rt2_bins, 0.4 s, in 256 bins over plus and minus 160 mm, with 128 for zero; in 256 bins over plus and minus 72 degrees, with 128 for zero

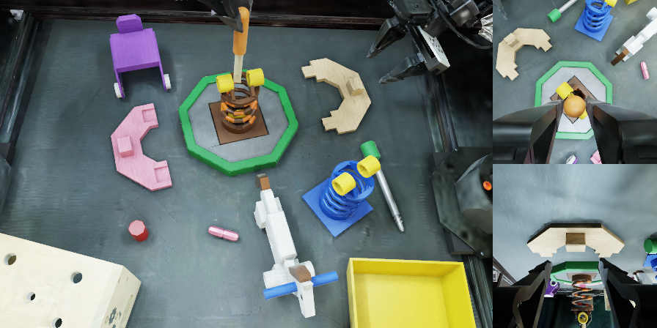R 257 -290 72, -15 62 -77, -97 -25 -1, 54. L 164 -21 278, -22 -43 -87, -89 46 0, 19. Camera -261 -11 699, 44 -4 -90, 1 -100 5

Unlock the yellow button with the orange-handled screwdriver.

0 128 128 128 128 128 128 24 128 128 119 128 128 128 255
